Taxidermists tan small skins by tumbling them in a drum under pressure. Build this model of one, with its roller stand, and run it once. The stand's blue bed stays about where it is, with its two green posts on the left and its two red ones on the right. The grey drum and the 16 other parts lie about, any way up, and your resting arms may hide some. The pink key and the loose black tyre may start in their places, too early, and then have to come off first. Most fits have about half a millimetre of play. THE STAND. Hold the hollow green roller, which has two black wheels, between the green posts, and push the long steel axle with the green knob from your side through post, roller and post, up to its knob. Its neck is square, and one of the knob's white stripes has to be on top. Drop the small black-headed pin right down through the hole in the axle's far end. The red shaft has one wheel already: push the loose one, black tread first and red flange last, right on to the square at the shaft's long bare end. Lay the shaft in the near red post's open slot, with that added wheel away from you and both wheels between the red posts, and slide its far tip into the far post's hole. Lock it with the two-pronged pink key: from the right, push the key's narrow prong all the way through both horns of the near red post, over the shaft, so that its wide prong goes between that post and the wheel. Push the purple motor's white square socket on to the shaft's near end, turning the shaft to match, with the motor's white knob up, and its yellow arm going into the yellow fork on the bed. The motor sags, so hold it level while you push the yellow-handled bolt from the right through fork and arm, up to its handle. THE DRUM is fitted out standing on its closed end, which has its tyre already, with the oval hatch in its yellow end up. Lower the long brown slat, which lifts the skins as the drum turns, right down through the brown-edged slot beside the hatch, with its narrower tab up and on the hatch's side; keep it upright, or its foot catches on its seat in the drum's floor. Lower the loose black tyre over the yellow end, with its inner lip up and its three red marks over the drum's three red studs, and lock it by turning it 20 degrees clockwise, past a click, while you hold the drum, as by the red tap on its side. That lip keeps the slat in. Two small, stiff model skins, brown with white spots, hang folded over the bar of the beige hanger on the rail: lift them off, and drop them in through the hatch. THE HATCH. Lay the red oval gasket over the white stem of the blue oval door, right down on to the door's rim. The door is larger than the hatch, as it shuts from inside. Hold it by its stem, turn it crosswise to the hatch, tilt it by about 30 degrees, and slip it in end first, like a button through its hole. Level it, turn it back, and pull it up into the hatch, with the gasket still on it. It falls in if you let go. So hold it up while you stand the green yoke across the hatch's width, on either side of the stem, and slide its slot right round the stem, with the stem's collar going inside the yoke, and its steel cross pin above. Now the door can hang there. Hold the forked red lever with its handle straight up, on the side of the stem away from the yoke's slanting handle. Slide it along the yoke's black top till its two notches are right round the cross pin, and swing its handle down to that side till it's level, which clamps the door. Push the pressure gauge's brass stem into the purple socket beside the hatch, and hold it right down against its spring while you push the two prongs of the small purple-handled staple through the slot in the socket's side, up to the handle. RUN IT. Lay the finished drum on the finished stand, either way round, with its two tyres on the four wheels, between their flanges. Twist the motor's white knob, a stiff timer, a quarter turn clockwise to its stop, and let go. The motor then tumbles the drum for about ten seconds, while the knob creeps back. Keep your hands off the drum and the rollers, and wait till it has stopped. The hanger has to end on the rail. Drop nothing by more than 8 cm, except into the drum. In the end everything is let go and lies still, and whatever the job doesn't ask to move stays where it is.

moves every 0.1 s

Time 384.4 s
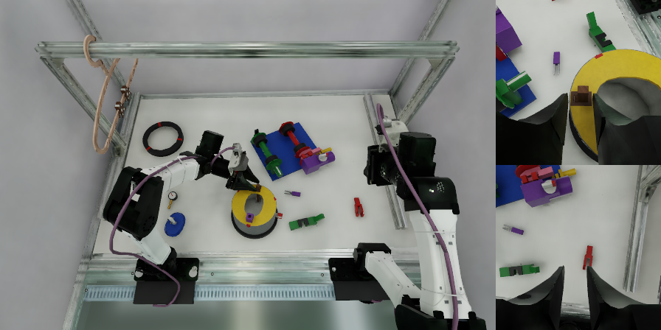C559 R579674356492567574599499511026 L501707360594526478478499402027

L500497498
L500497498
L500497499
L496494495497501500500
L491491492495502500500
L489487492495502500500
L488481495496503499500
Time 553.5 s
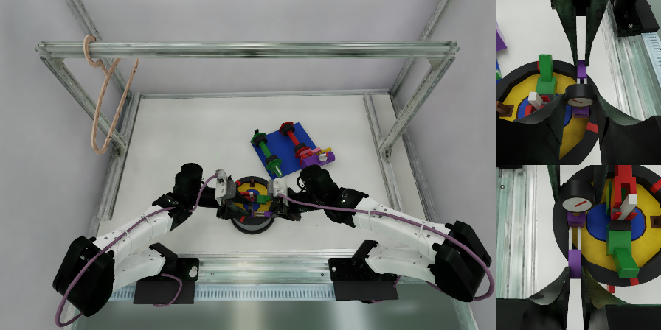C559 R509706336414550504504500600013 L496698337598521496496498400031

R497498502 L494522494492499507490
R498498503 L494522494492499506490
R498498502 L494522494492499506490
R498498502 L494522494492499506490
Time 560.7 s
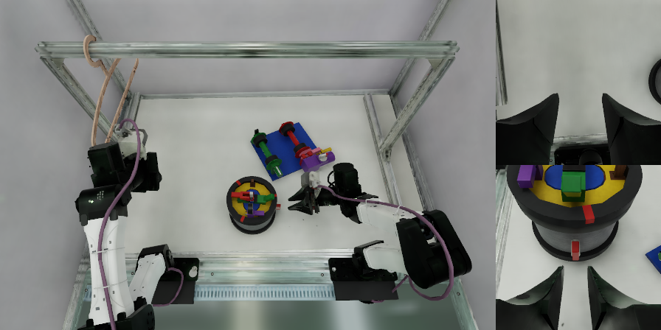C559 R525717348404527506506501600028 L425674354505566575600498495047

L501502500
R500498501 L501503500
R500498501 L501502500
R500498501 L501502499
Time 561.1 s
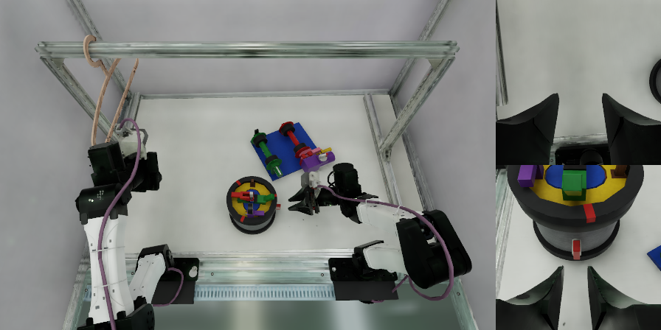C559 R525717348404527506506501600028 L425674354505567574600499494047

R499497501 L501501499
R499497501
R499497501
R500498501
R500498501
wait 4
R493505501
R488510502
R487512503
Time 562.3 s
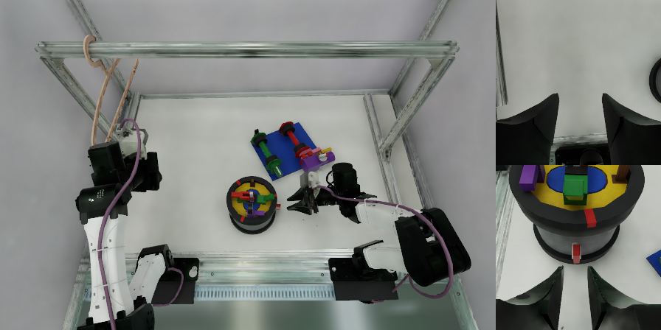C559 R523717348403526504504500600028 L425674354506567574600499494047

R487516503
R490515504
R491514504501503499500
R493512503500503499500
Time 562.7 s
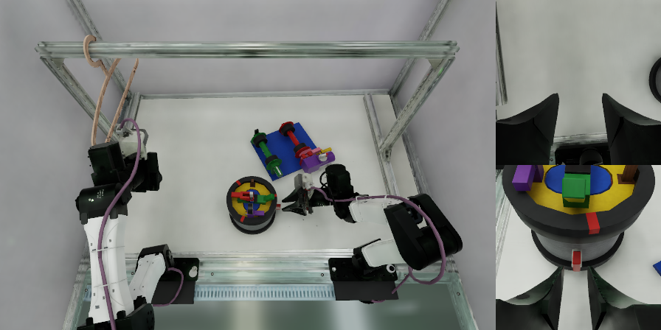C559 R520720348403525503503500600028 L425675354506567574600498494047

R494511503500503499500
R494512502500503499500
R494513501500503499500
R493514500499503499500
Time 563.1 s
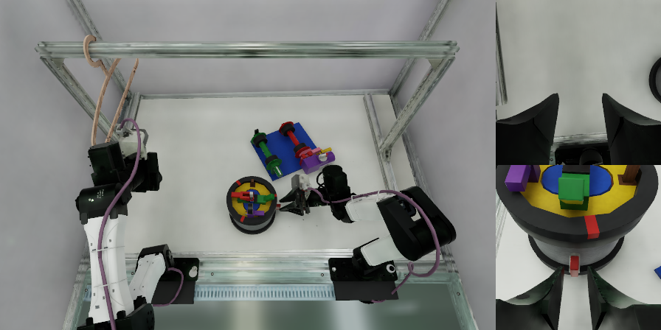C559 R518721349403525503503499600028 L425675354506567574600498494047

R495511500499504499500
R497509501500504499500
R500507501500504499500
R501507501500503498500
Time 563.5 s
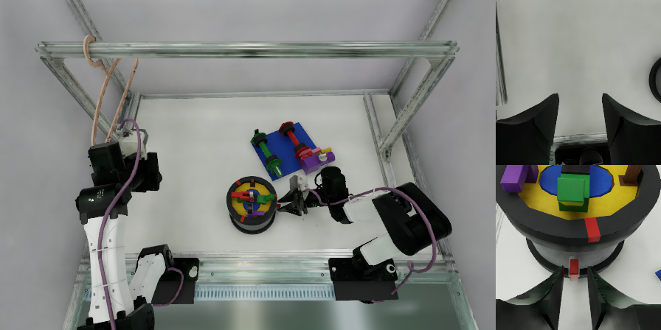C559 R516722349403524503503499600028 L425675354506567574600498494047

R501508500499503498500
R501508499498503498500
R501508499498503498500
R500505499
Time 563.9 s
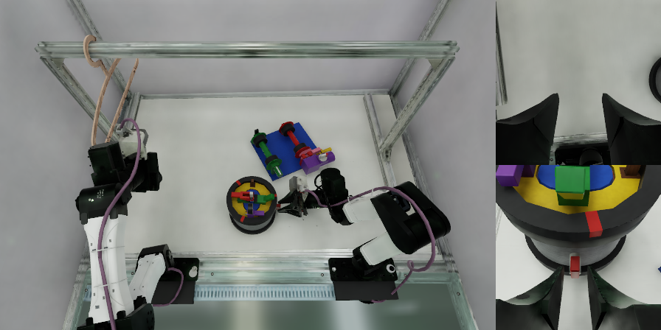C559 R517724349404526505505500600028 L425675354506567574600498494047

hold
hold
hold
hold
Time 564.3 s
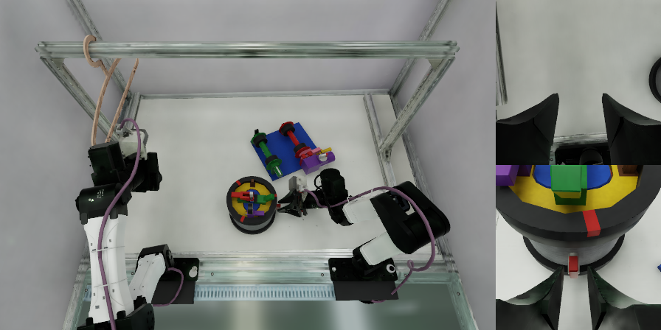C559 R517724349404526506507500600028 L425675354506567574600498494047

hold
hold
R500500499500499500472
R500500499500499500472
R500500499500499500482
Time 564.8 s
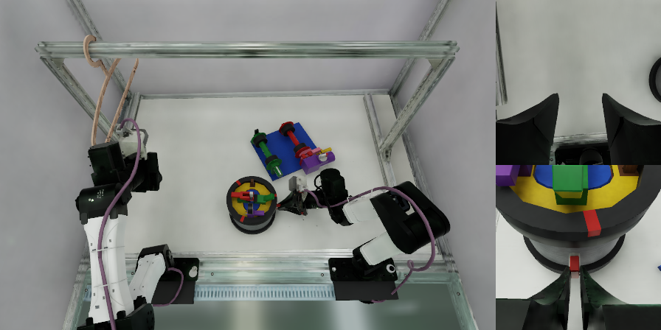C559 R517724349404526506506500600011 L425675354506567574600498494047

R500500500500499500490
R500500500500499500489
R500500500500499500489
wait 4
R500500500500500500507
hold
hold
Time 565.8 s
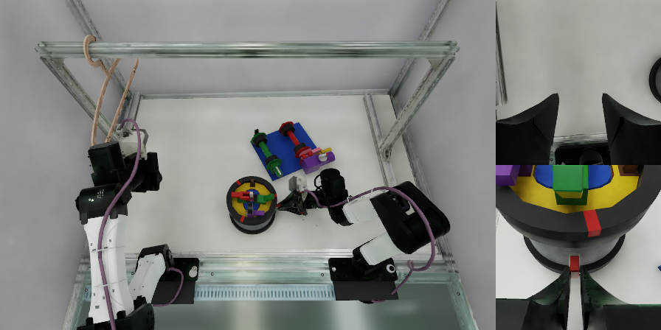C559 R517724349404526506506500600012 L425675354506567574600498494047

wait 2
R497494499496501498500
R494489498493503496500
R488478499494503496500
R483467502497503498500
